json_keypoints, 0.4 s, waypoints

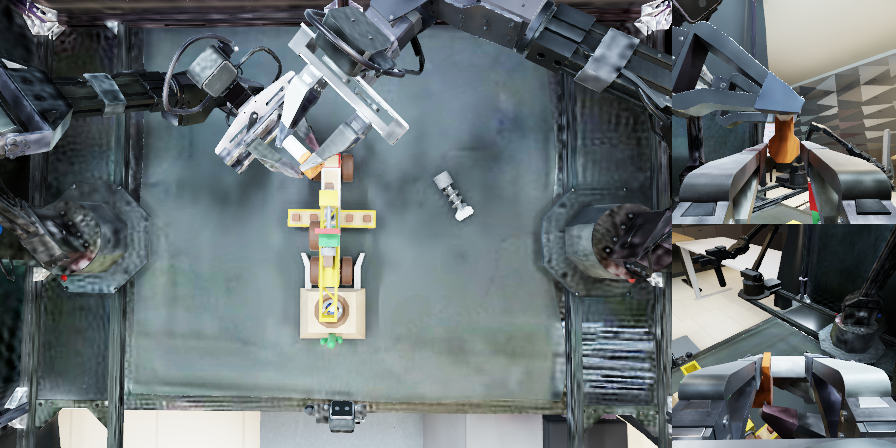R 106 50 293, -68 68 -27, 70 71 1, 31. L 97 48 256, -62 -61 50, -71 70 -4, 25. Camera -1 1 700, 4 2 -100, 1 -100 -2
{"right": {"points": [187.6, -31.9, 325.7, 87.8, 31.3, 292.7, 123.9, 67.8, 293.5]}, "left": {"points": [171.8, 120.6, 196.2, 81.5, 63.5, 255.2, 113.4, 32.2, 256.8]}}

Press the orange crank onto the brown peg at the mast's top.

{"right": {"points": [188.6, -32.3, 325.0, 84.0, 26.2, 291.8, 129.9, 72.6, 292.9]}, "left": {"points": [170.3, 120.9, 195.4, 88.5, 55.8, 255.2, 102.7, 41.7, 255.9]}}
